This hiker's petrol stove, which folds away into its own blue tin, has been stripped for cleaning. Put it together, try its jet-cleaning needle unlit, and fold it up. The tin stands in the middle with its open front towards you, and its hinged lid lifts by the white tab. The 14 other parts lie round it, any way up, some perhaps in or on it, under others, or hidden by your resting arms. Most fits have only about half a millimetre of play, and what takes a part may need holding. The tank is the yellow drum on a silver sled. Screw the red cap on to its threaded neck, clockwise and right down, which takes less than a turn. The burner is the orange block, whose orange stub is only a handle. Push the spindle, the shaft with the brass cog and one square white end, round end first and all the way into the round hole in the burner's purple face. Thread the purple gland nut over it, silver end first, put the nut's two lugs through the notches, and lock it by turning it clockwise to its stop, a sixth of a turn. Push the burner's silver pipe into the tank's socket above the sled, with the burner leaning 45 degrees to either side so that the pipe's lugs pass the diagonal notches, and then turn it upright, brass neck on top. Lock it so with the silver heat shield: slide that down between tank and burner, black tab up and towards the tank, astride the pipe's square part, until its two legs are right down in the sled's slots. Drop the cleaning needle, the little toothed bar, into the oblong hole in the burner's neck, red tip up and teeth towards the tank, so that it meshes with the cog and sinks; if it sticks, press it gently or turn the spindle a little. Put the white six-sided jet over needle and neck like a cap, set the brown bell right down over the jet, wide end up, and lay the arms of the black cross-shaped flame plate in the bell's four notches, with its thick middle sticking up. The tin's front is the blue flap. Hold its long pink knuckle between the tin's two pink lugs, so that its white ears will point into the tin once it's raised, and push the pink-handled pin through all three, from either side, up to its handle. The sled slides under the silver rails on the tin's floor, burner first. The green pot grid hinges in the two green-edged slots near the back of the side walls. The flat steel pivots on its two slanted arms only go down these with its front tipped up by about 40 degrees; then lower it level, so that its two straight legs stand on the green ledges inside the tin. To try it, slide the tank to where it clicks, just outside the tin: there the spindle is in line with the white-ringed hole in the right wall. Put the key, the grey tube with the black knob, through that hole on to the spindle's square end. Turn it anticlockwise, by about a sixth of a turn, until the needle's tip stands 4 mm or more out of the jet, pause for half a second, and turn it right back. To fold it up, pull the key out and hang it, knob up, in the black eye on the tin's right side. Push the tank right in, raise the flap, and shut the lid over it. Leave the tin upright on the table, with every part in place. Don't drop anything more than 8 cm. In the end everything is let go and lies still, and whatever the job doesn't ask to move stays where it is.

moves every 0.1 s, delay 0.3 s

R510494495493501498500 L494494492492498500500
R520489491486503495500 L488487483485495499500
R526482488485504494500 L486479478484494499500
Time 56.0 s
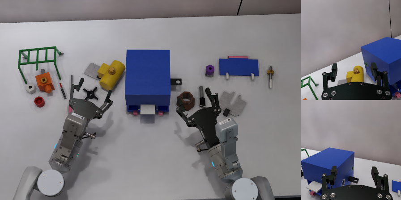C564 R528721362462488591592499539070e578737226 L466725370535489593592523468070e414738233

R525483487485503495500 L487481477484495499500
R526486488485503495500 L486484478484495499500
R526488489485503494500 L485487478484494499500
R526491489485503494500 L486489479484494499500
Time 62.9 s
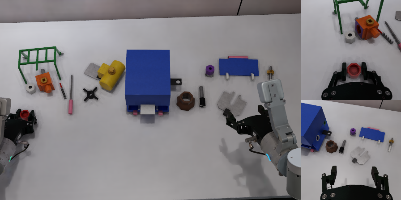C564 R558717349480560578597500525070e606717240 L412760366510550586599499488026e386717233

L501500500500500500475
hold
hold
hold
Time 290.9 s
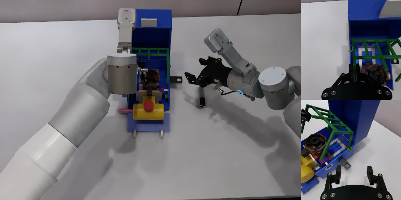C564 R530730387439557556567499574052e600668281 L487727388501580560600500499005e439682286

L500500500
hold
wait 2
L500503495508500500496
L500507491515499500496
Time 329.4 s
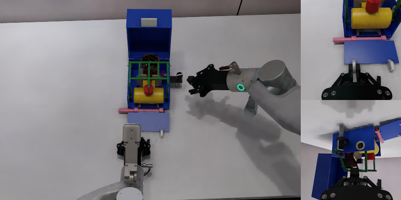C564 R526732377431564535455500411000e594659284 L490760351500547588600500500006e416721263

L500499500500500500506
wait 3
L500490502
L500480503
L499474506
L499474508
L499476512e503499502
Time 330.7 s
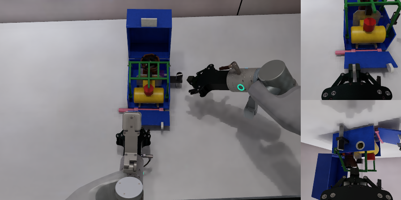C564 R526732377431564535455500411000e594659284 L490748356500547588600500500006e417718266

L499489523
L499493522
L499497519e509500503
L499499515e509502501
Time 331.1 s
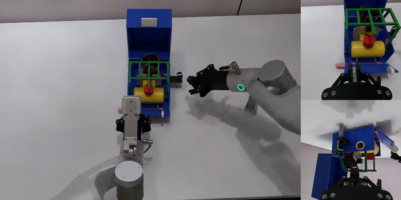C564 R526732377431564535455500411000e594659284 L490742364501547588600499500006e419717268

L499501508
L499503506
L500503507
L500504507
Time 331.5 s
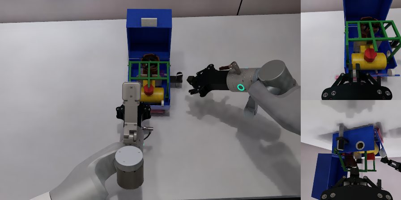C564 R526732377431564535455500411000e594659284 L490741370500547588600499500006e422716270

L500504507
L500504507
L500505507
L500504504
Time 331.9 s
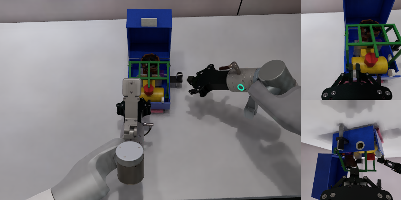C564 R526732377431564535455500411000e594659284 L490741373500547589600499500006e423715271

L500503501
L500503500
L500503499
L500503499
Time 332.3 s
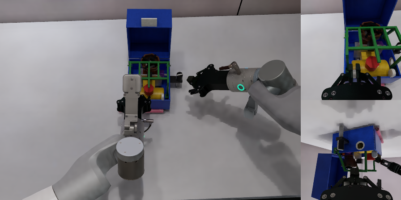C564 R526732377431564535455500411000e594659284 L490741374500547588600499500006e424715272

L500502499
L500502499
L500502499
L500502499
L500502499499500500514
L500502499499500500509
L499500500500500501506
L499498501
L499498501
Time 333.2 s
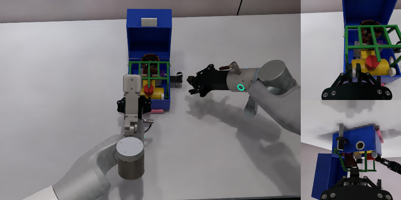C564 R526732377431564535455500411000e594659284 L491743374500548588600499500015e424715272

L499498501
L500493496
L500489491
L502481490
L502477491502500499500
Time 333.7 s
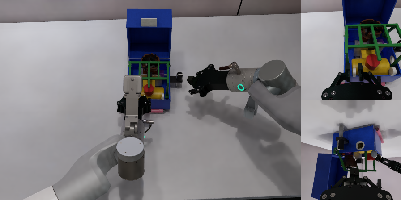C564 R526732377431564535455500411000e594659284 L490742374499548588600501500016e424714271

L504467501504500499500
L505462510505500500500
L509451524508500499540e515489511
L511447534509500499540e520485514
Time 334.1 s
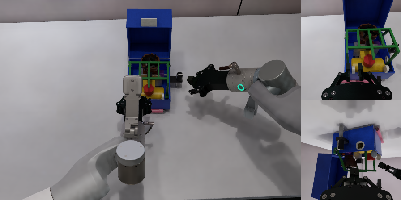C564 R526732377431564535455500411000e594659284 L491734371499546589600501500016e424713272

L512450539510500499529
L512452540511500500510
L511462537510500500500
L511470534509500500500
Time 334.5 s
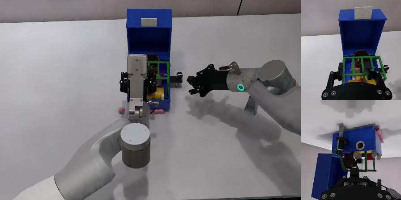C564 R526732377431564535455500411000e594659284 L495715383500535594600500500053e430708277

L508480529508500500500
L507485524507500500500
L505492516504500500500
L504495510
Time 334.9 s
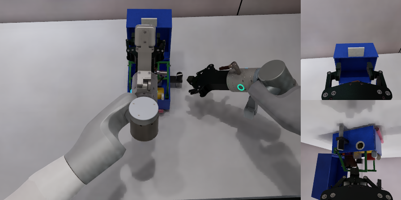C564 R526732377431564535455500411000e594659284 L499702397500522598600500500054e437700281

L502497505
L501498502
hold
hold
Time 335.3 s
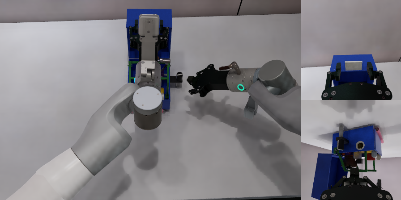C564 R526732377431564535455500411000e594659284 L500700401500519598600500500054e441697283

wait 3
L500504504501500500500
L500507508
L499510508
L499506505
L499504504
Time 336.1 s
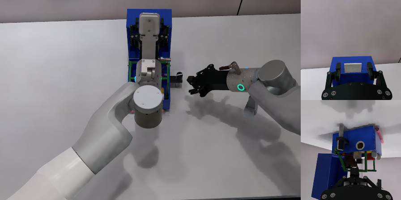C564 R526732377431564535455500411000e594659284 L500701403501517598600500499054e442697283

L500504505
L500505506
L500505505
L499505505
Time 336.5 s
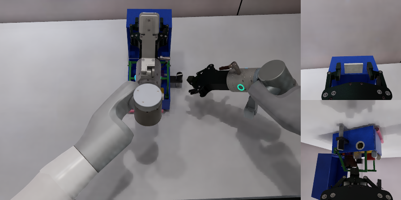C564 R526732377431564535455500411000e594659284 L500703405501517598600500500054e444696283

L499504504e501493502
L499502502501499500475e499494502
L499498501501499501475
L499500500500500500482
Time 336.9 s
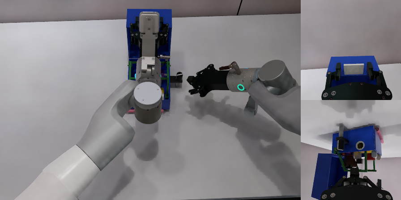C564 R526732377431564535455500411000e594659284 L500705407501518598600499499054e446696283

L500501499500500500490
L500501499500500500490
L500501500500500500490
hold
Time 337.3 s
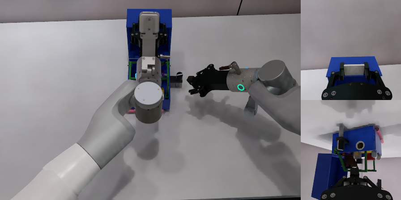C564 R526732377431564535455500411000e594659284 L500705407500517599600500500040e446694283

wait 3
L499501485
L499501470
L500501477
L500504477
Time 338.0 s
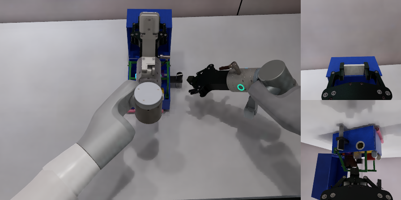C564 R526732377431564535455500411000e594659284 L500705405500516599600500500040e444696283

L499505469
L500504477
L500507478
L500512471
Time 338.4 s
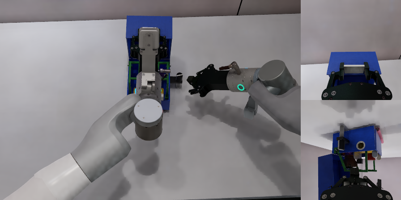C564 R526732377431564535455500411000e594659284 L500706394500516599600499500040e437700281

L500510478
L501513479
L501518474
L501515480
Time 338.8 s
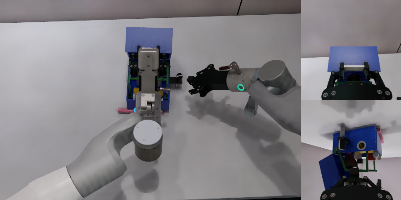C564 R526732377431564535455500411000e594659284 L500709385500516599600500500040e432705279

L501518481
L501523476
L501519482
L502522484e499519487
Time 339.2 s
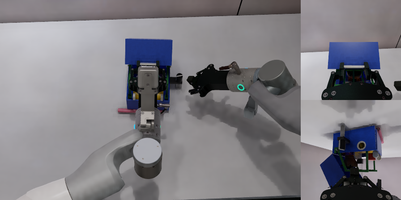C564 R526732377431564535455500411000e594659284 L499714377500516599600499501041e429709276

L502528481e499523484
L502525484
L502527486
L501532485
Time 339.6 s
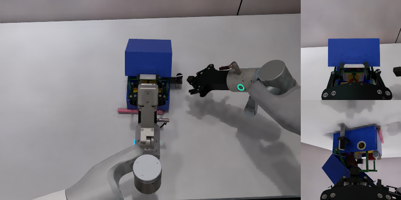C564 R526732377431564535455500411000e594659284 L499722370499515599600500501041e427714272

L501527488
L501526492e503517485
L501525494e505518484
L501531493
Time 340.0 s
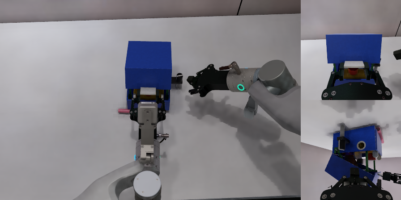C564 R526732377431564535455500411000e594659284 L500731365500516599600499500040e427720268

L500519496
L500514499
L500514500
L499515500e505509491
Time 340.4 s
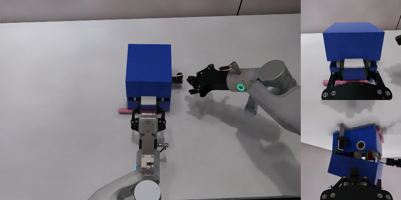C564 R526732377431564535455500411000e594659284 L500739363500516599600499500040e428725264

L499512500e504510490
L499512500
L499511501
L499510501
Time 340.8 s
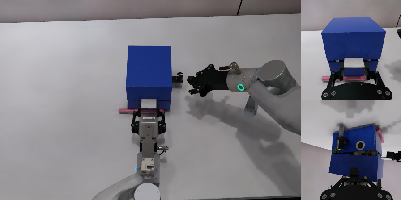C564 R526732377431564535455500411000e594659284 L500743363500516599600500500040e429727262

L499509501
L499507501
L499504501
L499503501e502503496
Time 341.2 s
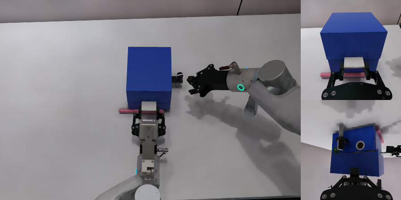C564 R526732377431564535455500411000e594659284 L500746363500516599600499500040e430728260

L499503501e501503496
L499503501
L499503501
L499503500
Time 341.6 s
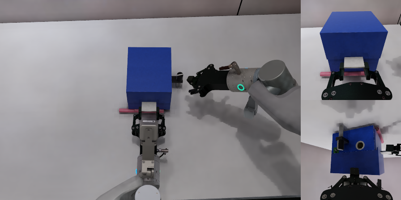C564 R526732377431564535455500411000e594659284 L500746363500516599600500500040e430729260

L499503500
L499503501
R505494497500500500530 L499503501499500500514
R510488495500500500530 L499502500499500500509
R512485495500500499524 L499499496499500500507
R510486495500500499507 L499494493
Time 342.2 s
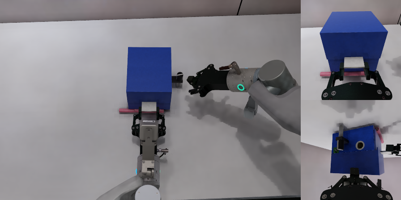C564 R527732376431564534455499411006e594659284 L500747363500516599600500500042e430729259

R505492497 L500491486
R502497499 L500489482501500500500
L501491484e498509487
L501494488e501510486
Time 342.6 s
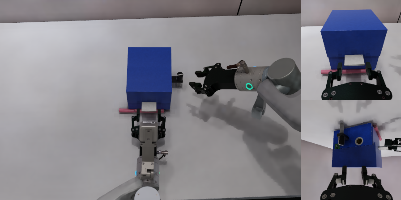C564 R530727375432564535454500411030e597656282 L500746360500517598600500500049e429730258

L500498493
L501498497
L500498500
L500498501
